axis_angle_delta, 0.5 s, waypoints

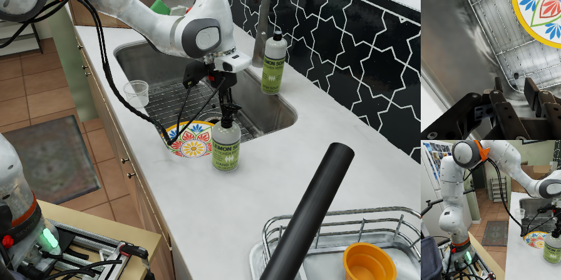R 394 453 259, 20 -12 -97, -27 94 -18, 32. Camera 592 -307 884, -24 71 -67, 95 32 0

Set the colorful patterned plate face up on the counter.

position: -13.9 9.9 -12.6; rotation: -0.63 0.06 0.77 16.7; gripper: 3.2
